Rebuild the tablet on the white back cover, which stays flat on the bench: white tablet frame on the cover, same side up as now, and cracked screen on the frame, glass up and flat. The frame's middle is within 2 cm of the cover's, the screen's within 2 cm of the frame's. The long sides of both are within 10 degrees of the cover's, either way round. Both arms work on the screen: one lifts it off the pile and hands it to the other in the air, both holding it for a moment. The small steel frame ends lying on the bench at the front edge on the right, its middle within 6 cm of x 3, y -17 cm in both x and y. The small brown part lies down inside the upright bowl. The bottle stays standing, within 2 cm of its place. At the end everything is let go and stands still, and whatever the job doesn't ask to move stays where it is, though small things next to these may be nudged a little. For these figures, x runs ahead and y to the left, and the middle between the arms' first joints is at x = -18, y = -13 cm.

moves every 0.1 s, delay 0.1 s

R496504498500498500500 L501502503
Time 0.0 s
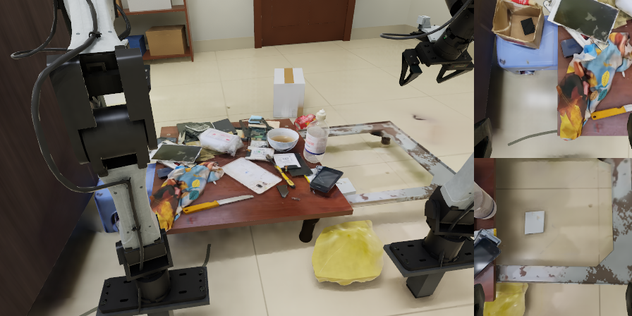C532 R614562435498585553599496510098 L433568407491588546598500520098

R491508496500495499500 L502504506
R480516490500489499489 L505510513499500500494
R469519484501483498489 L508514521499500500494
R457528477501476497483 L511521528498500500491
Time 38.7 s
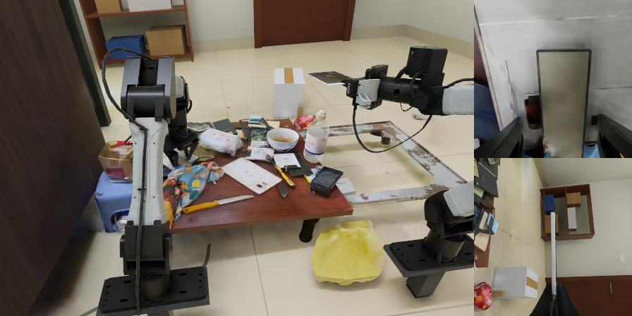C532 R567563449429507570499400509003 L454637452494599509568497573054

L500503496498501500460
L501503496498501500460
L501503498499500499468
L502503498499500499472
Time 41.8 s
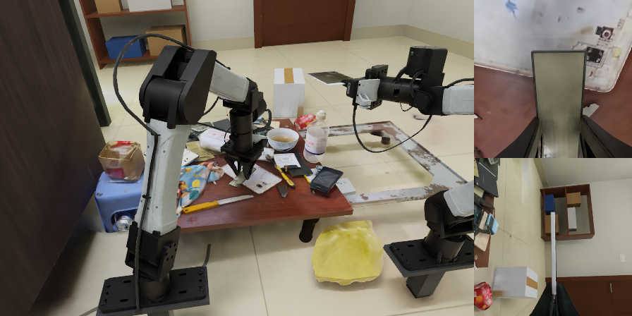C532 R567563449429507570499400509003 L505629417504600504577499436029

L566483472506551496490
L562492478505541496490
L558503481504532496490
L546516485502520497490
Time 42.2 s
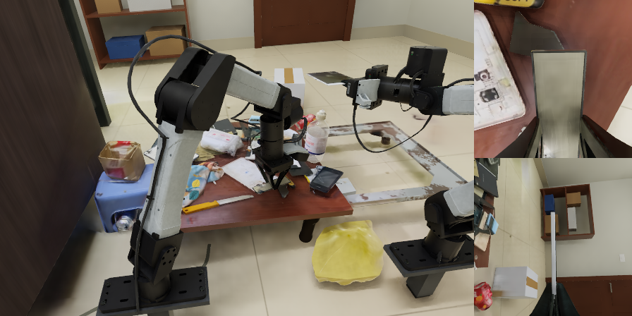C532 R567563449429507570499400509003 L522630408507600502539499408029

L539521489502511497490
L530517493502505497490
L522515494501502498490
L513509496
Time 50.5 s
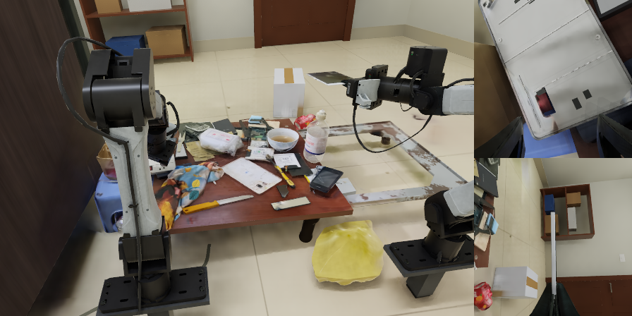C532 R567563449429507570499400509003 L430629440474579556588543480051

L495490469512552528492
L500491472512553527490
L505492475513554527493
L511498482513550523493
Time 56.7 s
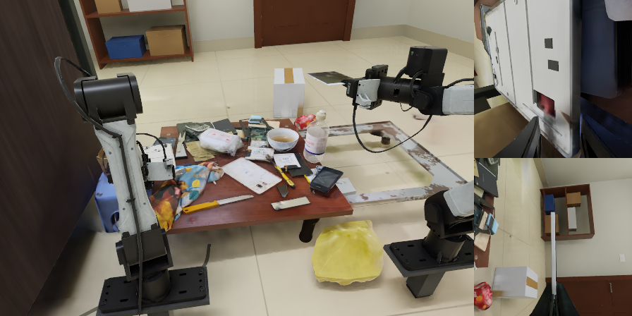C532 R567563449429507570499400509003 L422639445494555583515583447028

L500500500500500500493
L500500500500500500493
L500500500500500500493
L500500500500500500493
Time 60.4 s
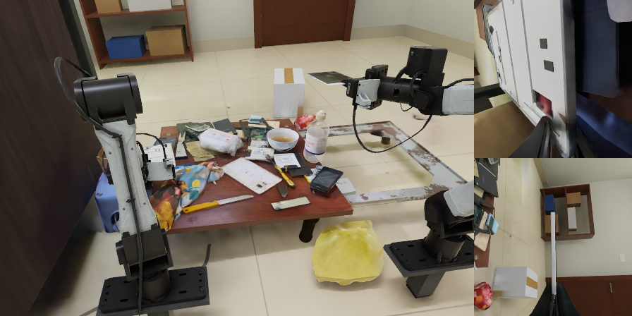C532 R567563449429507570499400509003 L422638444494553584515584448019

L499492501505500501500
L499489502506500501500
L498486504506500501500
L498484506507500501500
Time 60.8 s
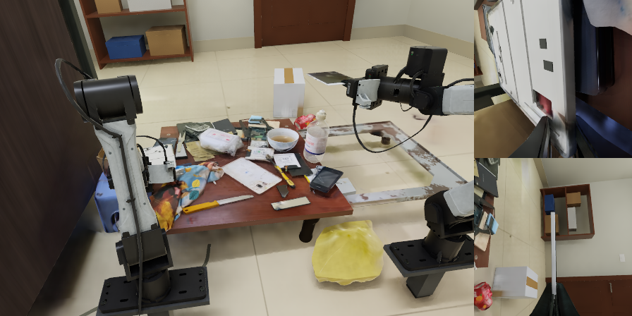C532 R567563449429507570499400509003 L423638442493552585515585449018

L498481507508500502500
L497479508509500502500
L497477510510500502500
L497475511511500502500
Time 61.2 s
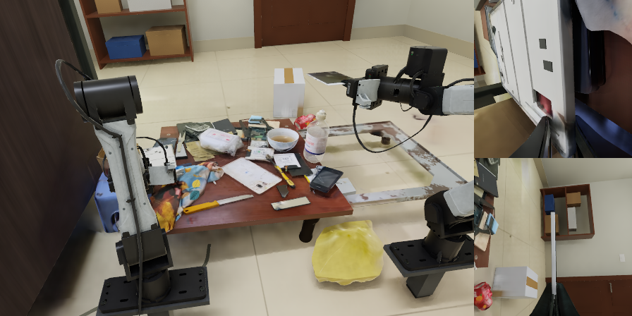C532 R567563449429507570499400509003 L423638441493550586514586451018

L497474511511500502500
L497473512511500502500
L497472512511500502506
L497471513512501502500
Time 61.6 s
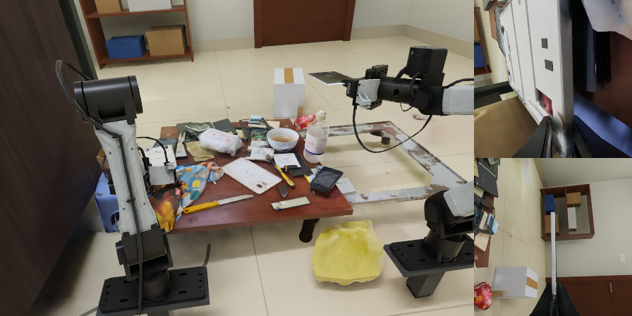C532 R567563449429507570499400509003 L424636441492547588514588455016

L497470513512501502500
L498470513512501502500
L498470513512501502506
L498469513513501502500
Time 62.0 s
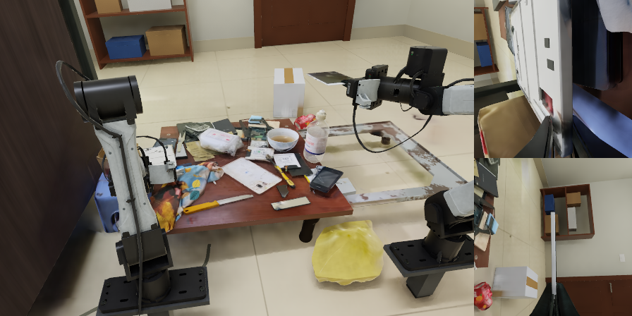C532 R567563449429507570499400509003 L423634442492543590513590459013

L498469513513501503500
L499470513512501502506
L499470512512501502500
L499469511513501502500
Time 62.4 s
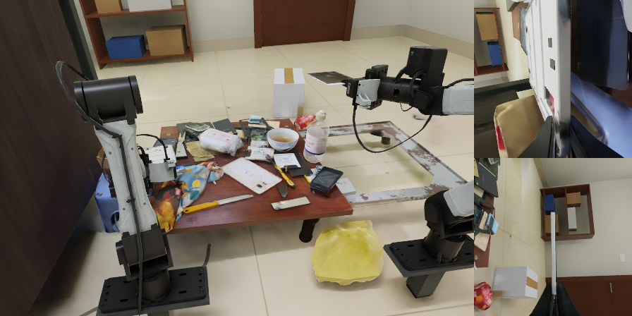C532 R567563449429507570499400509003 L423631443491537592511593464011

L499467509514501503506
L499467508515501503500
L499468508514501503506
L499471507513501502500
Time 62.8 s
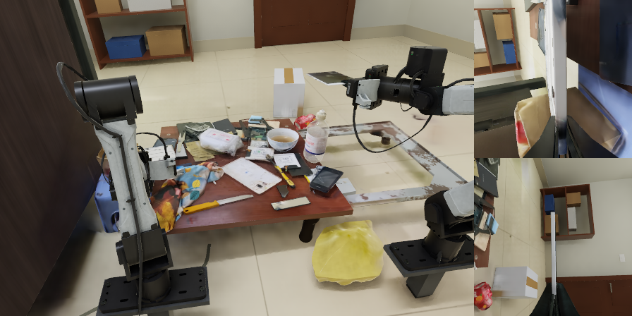C532 R567563449429507570499400509003 L424626443490528595509596472006

L499475507511501502506
L498475509511501501500
L498478510509501501500
L498480510508501501500
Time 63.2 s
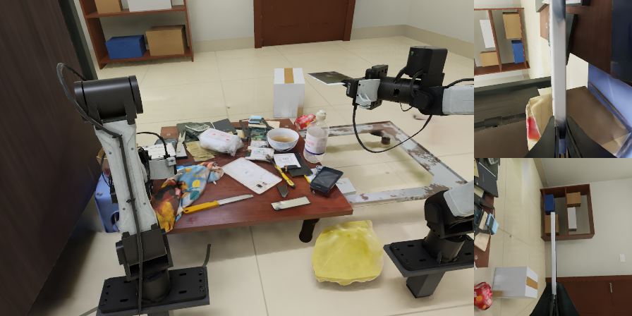C532 R567563449429507570499400509003 L424624442490525596509597476006

L498481510508501501500
L498480510508501501500
L498481510508501501500
L498484509506501501500
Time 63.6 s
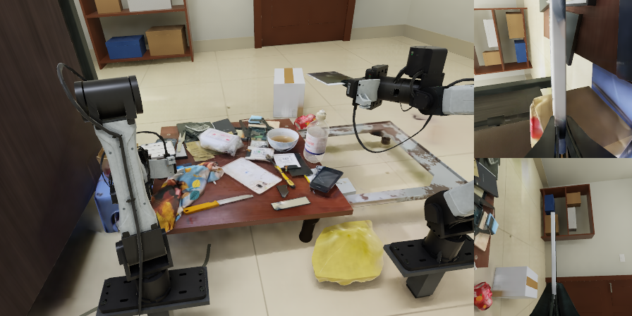C532 R567563449429507570499400509003 L424622442490523597509597478006

L498486508505501501500
L498489507504501501500
L498491505503500501500
L498495503
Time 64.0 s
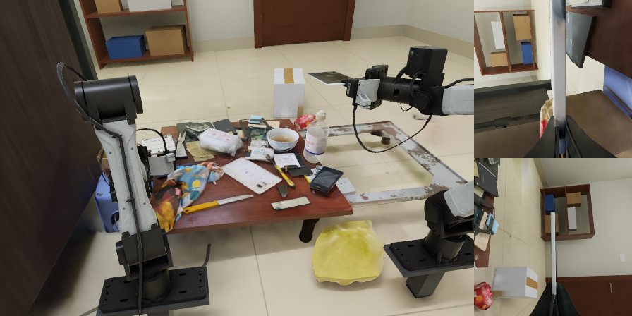C532 R567563449429507570499400509003 L424620444491519598508598482006

L499497501
L499498500
L499498500
L499498500
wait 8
L502496498500500501490
L504493495
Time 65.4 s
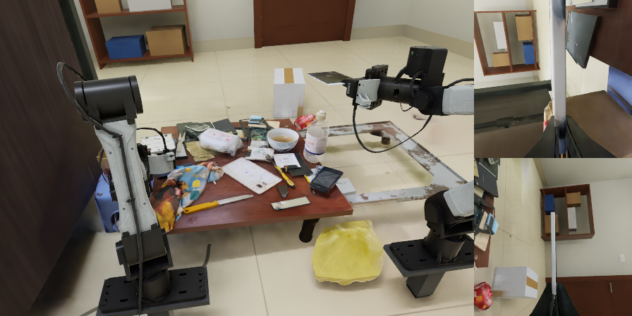C532 R567563449429507570499400509003 L424619445491519598508598482006

L511485488
L517481480
L529480473498498500495
L537481471498496499495
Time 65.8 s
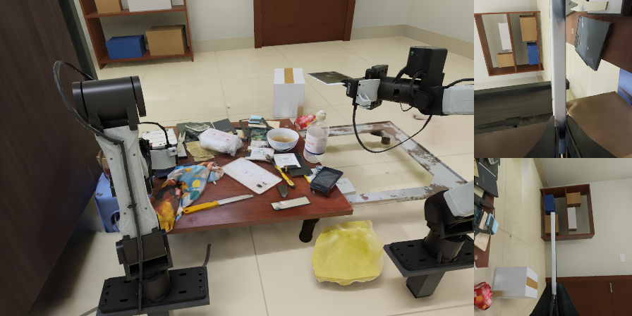C532 R567563449429507570499400509003 L429611441491518598507598483006

L547486473497491499495
L550492475497486498495
L552500477496479498495
L548505478495473498495
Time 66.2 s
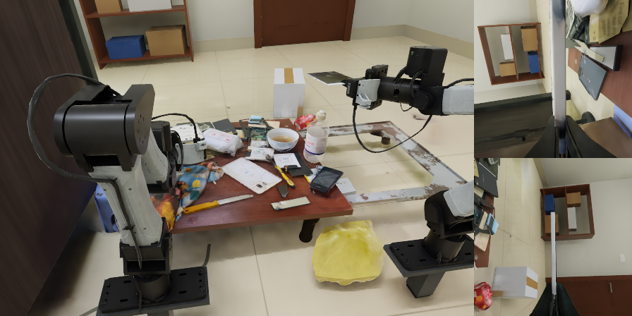C532 R567563449429507570499400509003 L454605435493520598507598481006

L544506479495468498495
L541494484499465499495
L543490487502464498495
L544490486505465497495
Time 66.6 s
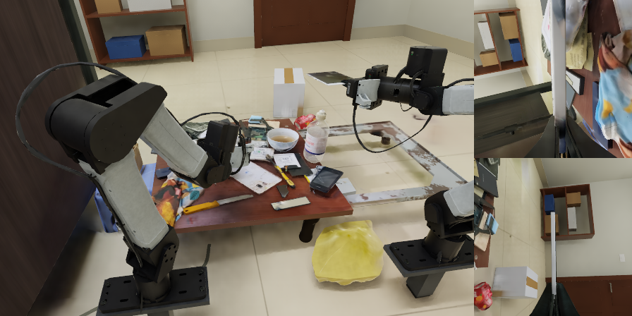C532 R567563449429507570499400509003 L478609428474534591506594467006

L543491488510468495495
L545497490514473492495
L542505495517480488495
L542511498519485485495
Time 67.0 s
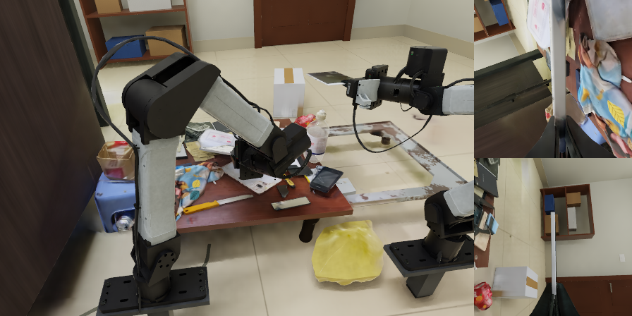C532 R567563449429507570499400509003 L494609423450534580505593463006

L533514499518490486495
L526516500515493490495
L514513500511496495495
L509510501508498499495
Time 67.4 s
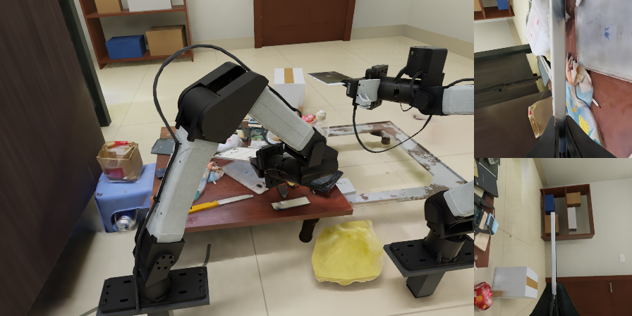C532 R567563449429507570499400509003 L505614421448533579520594474006

L503505501506499502495
L501502502504500504495
L499502502504500505495
L498502502503500506495
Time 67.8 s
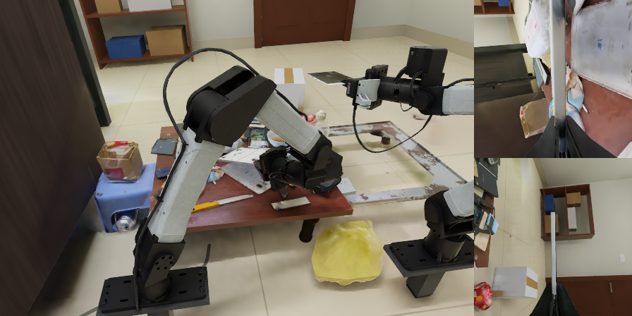C532 R567563449429507570499400509003 L506615421448533579525594477006

L498502502503501507495
L498502502502501507495
L498502501502501506495
L498501500501501505495
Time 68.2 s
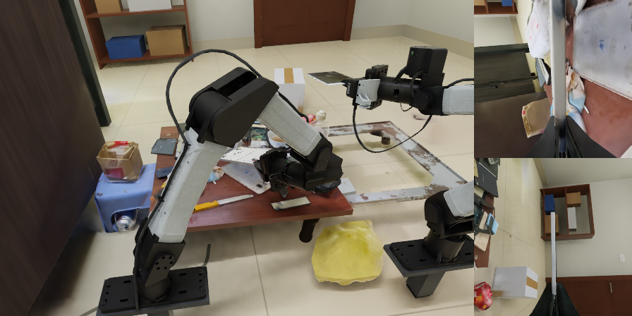C532 R567563449429507570499400509003 L506616422447530580522595479006

L499500500500500503495
hold
hold
hold
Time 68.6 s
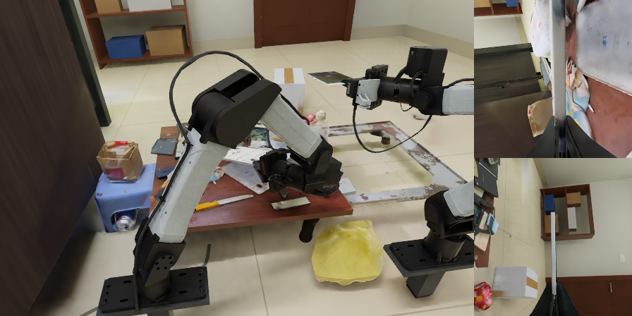C532 R567563449429507570499400509003 L505616422447528580518596479006

hold
hold
hold
hold
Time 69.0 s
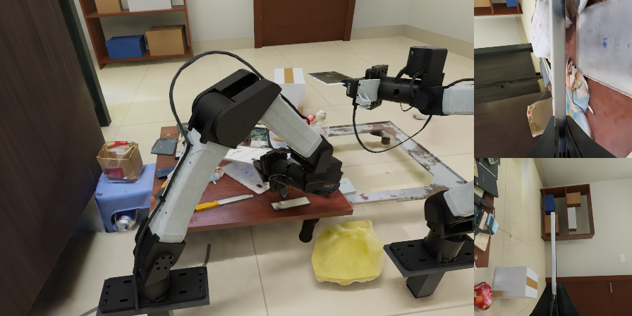C532 R567563449429507570499400509003 L506615422447528580519596479006

hold
L500503500
L501505500500500501495
L502510500
L503514500500499501495
L503515501
L503516501
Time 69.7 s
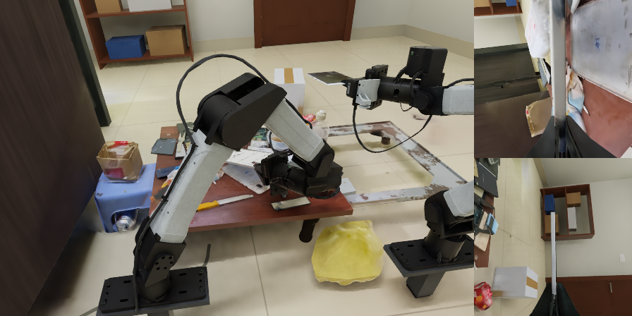C532 R567563449429507570499400509003 L506619422446527579517596478006

L502513501
L502511500
L501507500
L501505500
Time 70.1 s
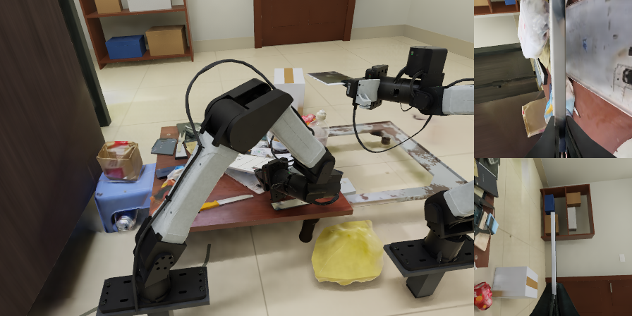C532 R567563449429507570499400509003 L506623422445527579517596478006

L500503500
L500503500
L500502500
L500502500
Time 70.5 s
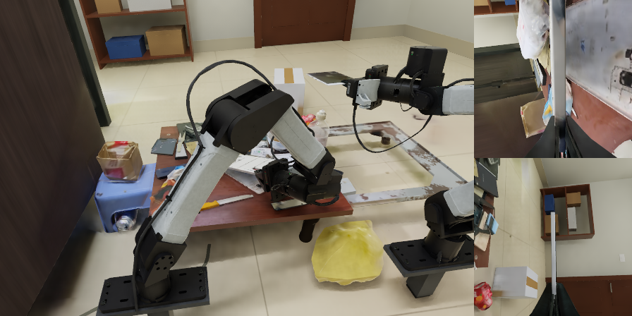C532 R567563449429507570499400509003 L507623422445527579517596479006

L499502500
L499502500
L498501499500500502521
L498501499500500502521
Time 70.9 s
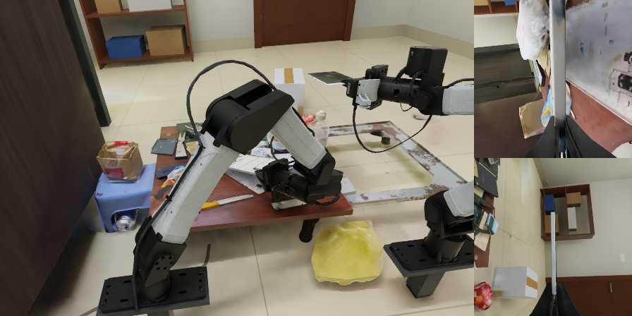C532 R567563449429507570499400509003 L507623422446527580518596480012

L499501499500500501514
L499501499
L499501499
L499501499
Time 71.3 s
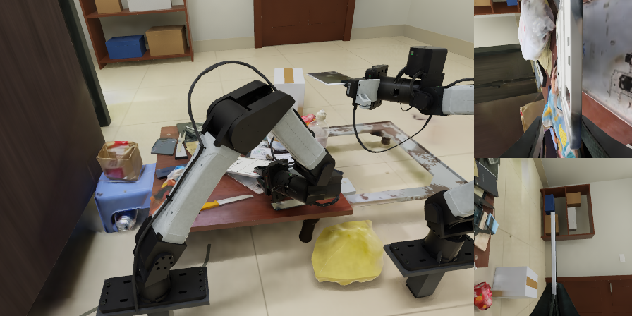C532 R567563449429507570499400509003 L507623422446526580518596480026

L499502499
L499504499498500499500
L500507500496500497506
L500509500494500496506
L500512500490500495508
L499513500488499494506
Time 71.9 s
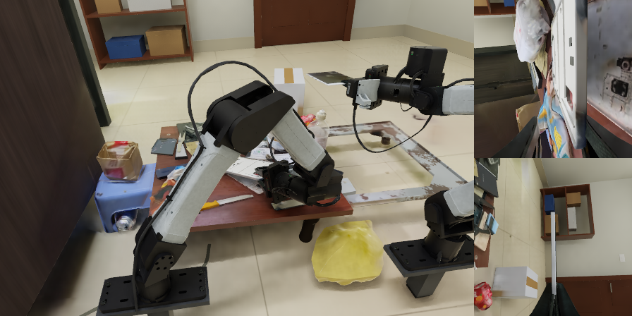C532 R567563449429507570499400509003 L508626422447530580521595478034

L500511500488499493507
L501509500489499492505
L501506499491499492505
L502503497492499493500
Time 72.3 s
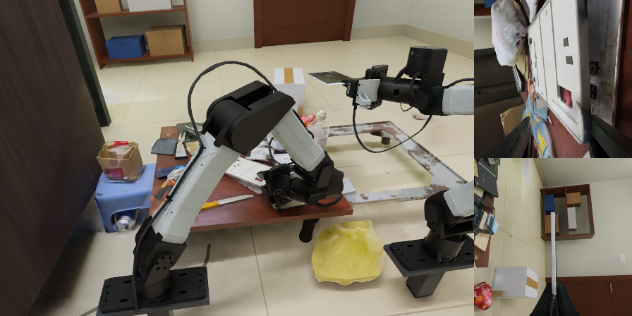C532 R567563449429507570499400509003 L510631422449539576525592470043

L504498494494499494500
L508494492496499495500
R498500499500499500498 L512489490498499494500
R496501498499497499498 L519485490501499492500
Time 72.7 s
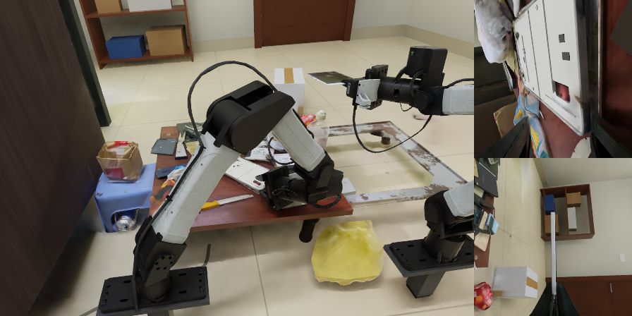C532 R567563449429507570499400509003 L509632419448543574524590464044

R486504492496492499498 L518478490502499490500
R477507487494486498497 L515473492502499488500
R460509478491477498498 L503459496502502480500
R448507471490470498498 L496443500502504471500
